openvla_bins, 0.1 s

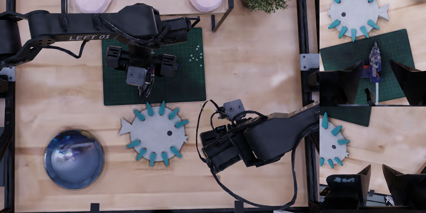R 185 73 748, 0 6 100, 97 -26 2, 26. L -50 -89 797, -4 39 92, -99 -16 2, 59. Camera 844, 0 -6 -100

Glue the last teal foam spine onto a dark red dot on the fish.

128 128 128 128 128 128 86 125 130 124 128 128 128 191
